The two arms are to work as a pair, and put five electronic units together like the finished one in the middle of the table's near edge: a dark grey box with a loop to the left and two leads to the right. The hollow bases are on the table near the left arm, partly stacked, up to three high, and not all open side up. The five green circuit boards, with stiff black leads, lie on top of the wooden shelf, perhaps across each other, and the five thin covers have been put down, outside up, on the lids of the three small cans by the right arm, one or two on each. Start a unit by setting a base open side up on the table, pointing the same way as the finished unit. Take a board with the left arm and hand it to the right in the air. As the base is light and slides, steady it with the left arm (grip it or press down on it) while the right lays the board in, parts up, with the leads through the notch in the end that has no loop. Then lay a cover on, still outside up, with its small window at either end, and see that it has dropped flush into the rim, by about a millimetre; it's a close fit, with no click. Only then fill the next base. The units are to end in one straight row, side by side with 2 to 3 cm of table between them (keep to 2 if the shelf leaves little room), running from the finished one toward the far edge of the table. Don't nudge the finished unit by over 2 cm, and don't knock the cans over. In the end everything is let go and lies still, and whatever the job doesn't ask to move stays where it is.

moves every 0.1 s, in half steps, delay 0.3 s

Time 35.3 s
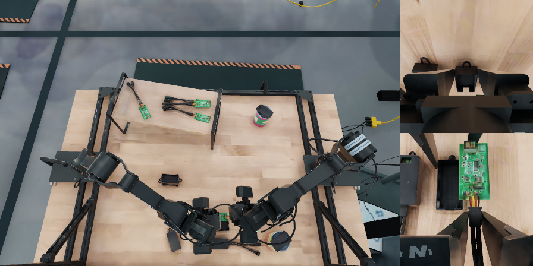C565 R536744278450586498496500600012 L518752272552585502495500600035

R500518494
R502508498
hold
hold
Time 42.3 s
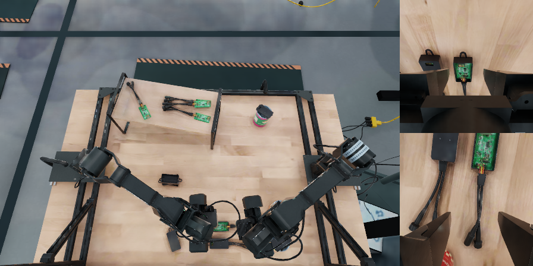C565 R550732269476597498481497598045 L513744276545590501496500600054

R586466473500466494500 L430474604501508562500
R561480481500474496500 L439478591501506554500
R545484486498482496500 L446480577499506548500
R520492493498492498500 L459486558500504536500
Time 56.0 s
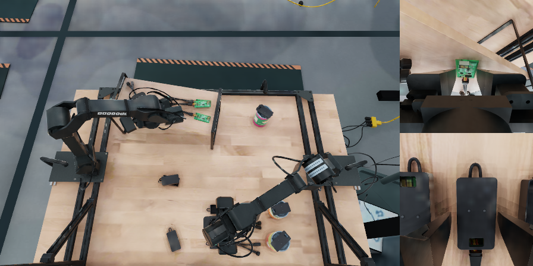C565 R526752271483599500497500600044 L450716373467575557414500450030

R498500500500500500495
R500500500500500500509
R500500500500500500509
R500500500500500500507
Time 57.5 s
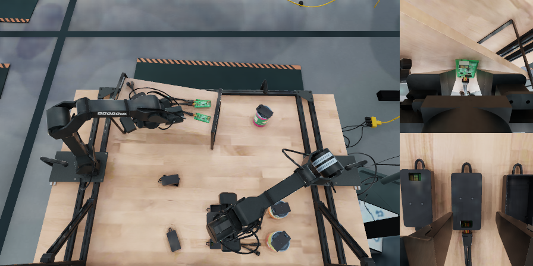C565 R528743275478598499497500600037 L450716373467575557414500450030

R533464566501500524500
R525474549499500518500
R520480537499500514500
R509490519500500508500
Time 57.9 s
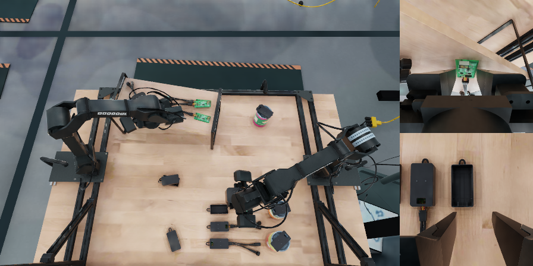C565 R536733292458591499498500600033 L450716373467575557414500450030

R504498506
hold
hold
hold
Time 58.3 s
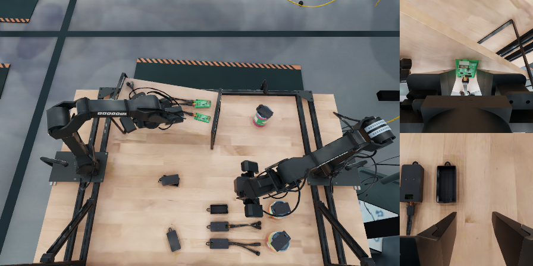C565 R539730298451587498498501600033 L450716373467575557414500450030

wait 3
L502472496498502500490
L502444492
L525446445494524498490
L541462402492546498490
L553478377490558497490
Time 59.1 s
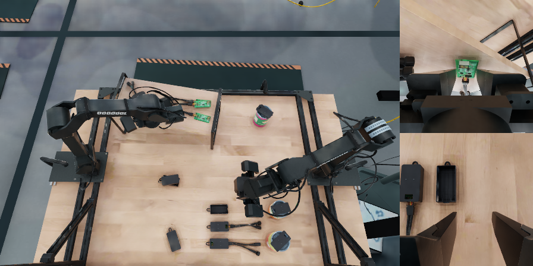C565 R540730298451587498498501600033 L450714373467576557414501450030

L551484375490560499490
L555486371488560499490
L557486371488560497490
L559494373488566497490
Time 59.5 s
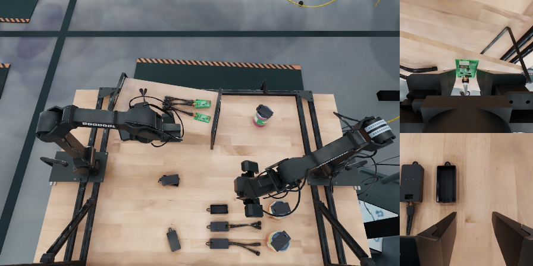C565 R540730298451587498498501600033 L458707353486579559402499478030

L563504373488572499490
L572528384490582499490
L580544394490588497490
L583572414492592496490
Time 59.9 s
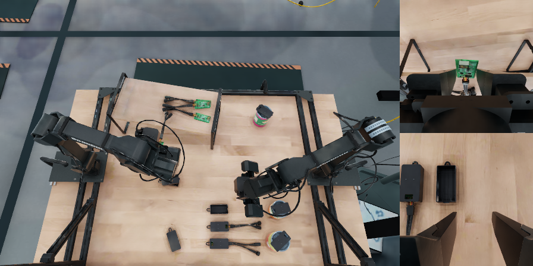C565 R540730298451587498498501600033 L470705328512584553403500523030

L586586427492596494490
L587594445507594484490
L589594451515590475490
L600580463519574473490
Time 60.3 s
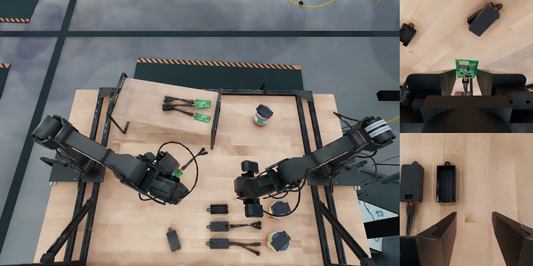C565 R540730298451587498498501600033 L485717308540587530434505575030

L614562472515558477490
L611532488509530486490
L600510499504512494490
L576498502
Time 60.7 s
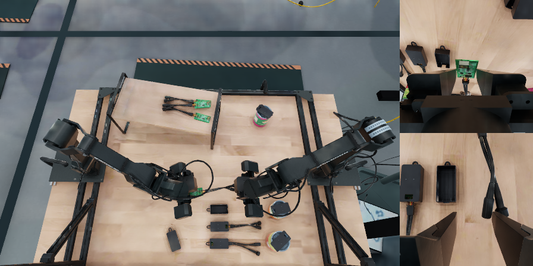C565 R540730298451587498498501600033 L504735299563577506487502599030

L554500503
L526498499
L508500500
hold
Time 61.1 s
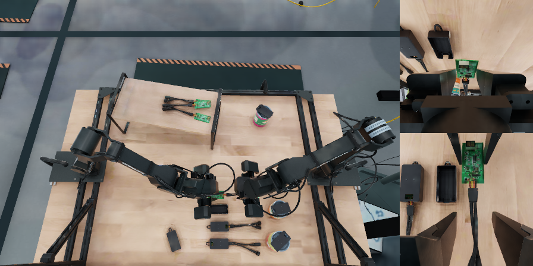C565 R540730298451587498498501600033 L522738299567575502496501600030

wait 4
R484520499502502498500
R470540498504504498500
R476546499
R490540499
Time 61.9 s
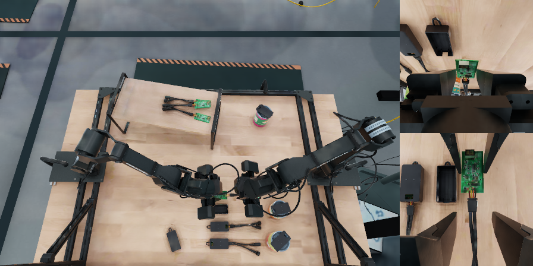C565 R539730298451587499498500600033 L524738299566575502496501600030

R498524500500500500468
R500510502502500500468
R500500500500500500480
R502502500500500500489
